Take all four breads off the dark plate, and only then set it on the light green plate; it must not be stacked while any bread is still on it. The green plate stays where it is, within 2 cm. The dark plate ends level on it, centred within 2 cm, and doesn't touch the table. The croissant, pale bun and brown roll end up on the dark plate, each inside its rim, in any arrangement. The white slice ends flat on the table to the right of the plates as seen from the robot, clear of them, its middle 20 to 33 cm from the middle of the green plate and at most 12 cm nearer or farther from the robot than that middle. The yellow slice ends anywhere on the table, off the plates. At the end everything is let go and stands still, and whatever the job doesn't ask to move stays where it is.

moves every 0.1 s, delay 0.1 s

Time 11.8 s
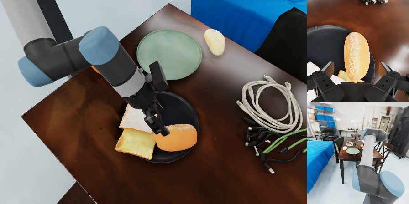C564 R509645301550582473515461409085

R500498499
hold
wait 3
R505508498
R510515495
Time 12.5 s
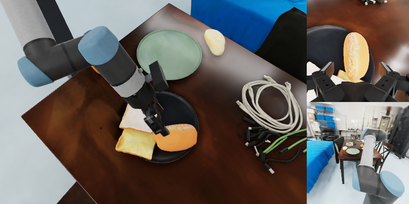C564 R509645301550582473515461409085

R516526492
R519532491
R518532493
R516528494
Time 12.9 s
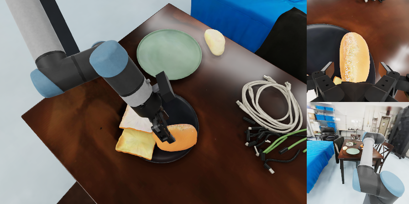C564 R514653297550582472515460409085

R513523496
R513522497
R508515500500499501460
R505509501500499501460
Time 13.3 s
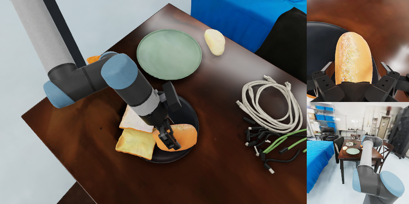C564 R519660295550582472515460409085

R501505502500500500460
R502504502501500500460
R501504503501500500460
R501504502501500501460
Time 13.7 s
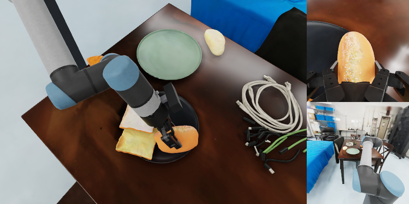C564 R519660295551582472515460410062

R501504502500500500460
R501502501
R501502502
R500502501
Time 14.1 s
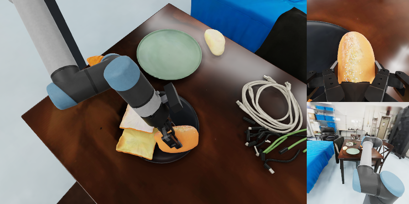C564 R519661295550582472515460410062

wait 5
R504490506
R507479511500501500490
R521474531500508500490
R533475545500516500490
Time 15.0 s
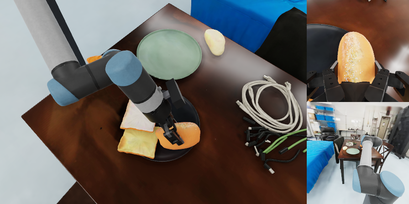C564 R521658298550582472514461409062

R543482559499522500490
R545487560499524500490
R545491562499525499490
R546491561499526499490
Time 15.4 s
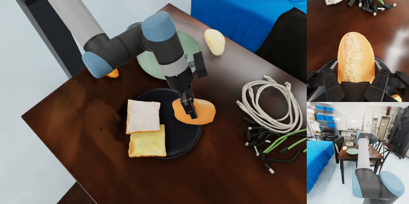C564 R536655319540583461490461408062

R537501549498520499490
R529511537498514499490
R515518519499506499490
R509516510
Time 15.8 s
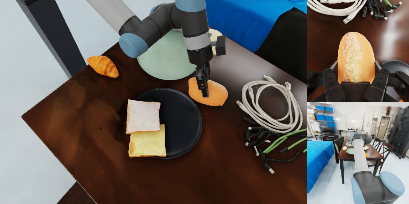C564 R548658337529582452469460414062

R503508502499500499524
R502501500499500499524
R501497499500500499524
R501497499500500500518
